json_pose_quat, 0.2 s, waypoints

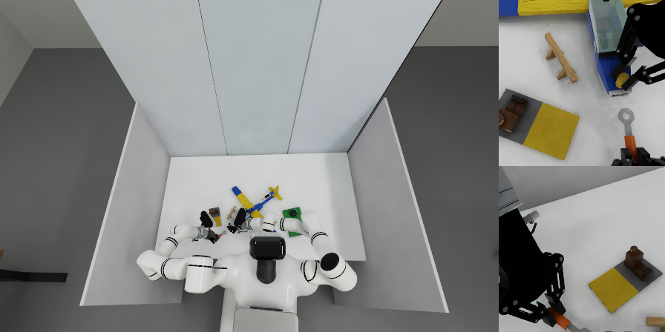R 282 178 75, 15 62 -77, 92 -38 -13, 12. L 227 251 50, 9 -39 -92, -83 -54 15, 11. Camera -90 41 1522, 46 2 -89, 0 -100 -2
{"right": {"position": [0.282, 0.178, 0.075], "rotation": [0.234, -0.795, -0.504, -0.244], "gripper": 0.012}, "left": {"position": [0.227, 0.251, 0.050], "rotation": [0.153, 0.868, -0.454, 0.132], "gripper": 0.011}}

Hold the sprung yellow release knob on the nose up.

{"right": {"rotation": [0.234, -0.794, -0.504, -0.245], "gripper": 0.000}, "left": {"position": [0.230, 0.242, 0.057], "rotation": [0.144, 0.883, -0.434, 0.109], "gripper": 0.000}}
